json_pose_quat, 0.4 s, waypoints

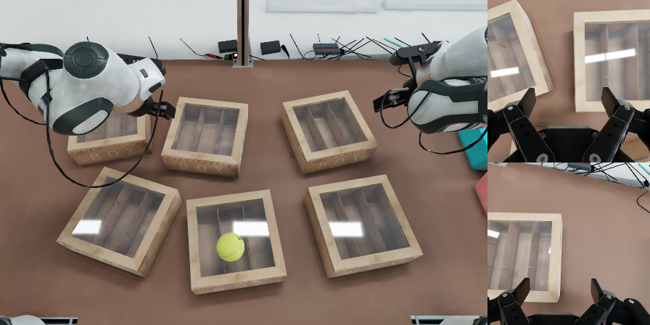R 586 -412 198, 39 10 -92, 24 -97 -1, 88. L 555 248 200, 41 -4 -91, -16 -99 -3, 88. Camera -4 1 881, 51 0 -86, 0 -100 0
{"right": {"position": [0.586, -0.412, 0.198], "rotation": [0.027, -0.971, -0.118, -0.204], "gripper": 0.088}, "left": {"position": [0.555, 0.248, 0.200], "rotation": [0.002, 0.974, -0.080, 0.213], "gripper": 0.088}}

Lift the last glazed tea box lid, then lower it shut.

{"done": true}
